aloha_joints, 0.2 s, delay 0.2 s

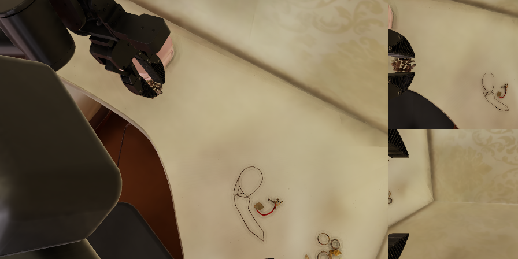R joints 72 -7 -8 -148 -8 -3 6, 267 -235 195, 95 13 -28, 14 -99 2, 105. L joints 6 48 -16 -150 -33 75 -79, 306 204 128, 21 -36 -91, -92 -40 -6, 22. Camera 102 -175 954, 23 29 -93, 78 -63 0
[0.112, 0.840, -0.286, -2.610, -0.582, 1.311, -1.386, 0.21, 1.253, -0.126, -0.140, -2.585, -0.138, -0.051, 0.098, 1.00]

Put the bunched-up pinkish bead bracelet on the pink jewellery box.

[0.255, 0.846, 0.048, -2.499, -0.568, 1.342, -1.483, 0.00, 1.253, -0.126, -0.140, -2.585, -0.138, -0.051, 0.098, 1.00]
